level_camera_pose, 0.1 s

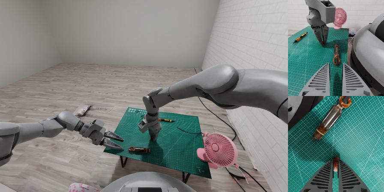R 67 672 512, 8 100 5, -61 0 79, 13. L -140 625 435, 83 56 -3, -4 0 -100, 40. Base. Camera 691, 0 54 84, 100 -1 0
R517668378508600505439500579013 L465656359583556497496500400040 B500500500

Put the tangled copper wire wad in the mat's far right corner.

R517668378507600505439500579005 L465656359583556497496500400041
